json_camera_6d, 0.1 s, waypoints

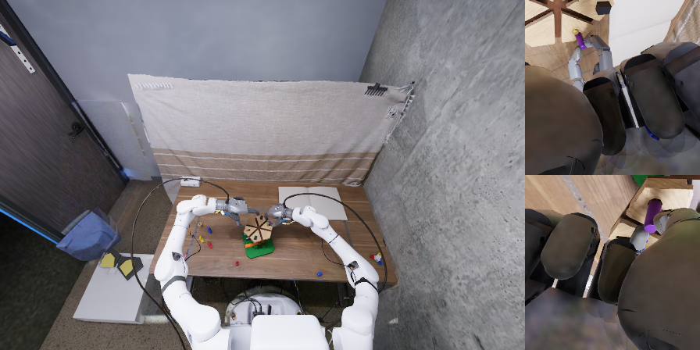R 42 285 1245, -31 73 61, 50 67 -55, 9, tips -10 -158 230, -7 -170 230, 4 -138 136, 28 -137 128, 36 -151 114. L -80 242 1154, 23 63 74, 80 -56 23, 92, tips -68 119 222, -69 224 220, -24 140 124, -1 144 121, 16 150 113. Camera 1317, 1 -67 -74
{"right": {"position": [0.042, 0.285, 1.245], "rotation": [0.808, -0.139, 0.573, 0.504, 0.668, -0.548], "gripper": 0.009, "thumb": [-0.010, -0.158, 0.230], "index": [-0.007, -0.170, 0.230], "middle": [0.004, -0.138, 0.136], "ring": [0.028, -0.137, 0.128], "little": [0.036, -0.151, 0.114]}, "left": {"position": [-0.080, 0.242, 1.154], "rotation": [-0.558, -0.535, 0.634, 0.796, -0.560, 0.229], "gripper": 0.092, "thumb": [-0.068, 0.119, 0.222], "index": [-0.069, 0.224, 0.220], "middle": [-0.024, 0.140, 0.124], "ring": [-0.001, 0.144, 0.121], "little": [0.016, 0.150, 0.113]}}

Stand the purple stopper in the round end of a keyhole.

{"right": {"position": [0.041, 0.287, 1.249], "rotation": [0.807, -0.144, 0.573, 0.504, 0.675, -0.539], "gripper": 0.000, "thumb": [-0.010, -0.158, 0.230], "index": [-0.007, -0.170, 0.230], "middle": [0.004, -0.138, 0.136], "ring": [0.028, -0.137, 0.128], "little": [0.036, -0.151, 0.114]}, "left": {"position": [-0.080, 0.241, 1.154], "rotation": [-0.558, -0.535, 0.635, 0.796, -0.561, 0.227], "gripper": 0.093, "thumb": [-0.068, 0.120, 0.222], "index": [-0.068, 0.222, 0.221], "middle": [-0.024, 0.140, 0.124], "ring": [-0.001, 0.144, 0.121], "little": [0.016, 0.150, 0.113]}}
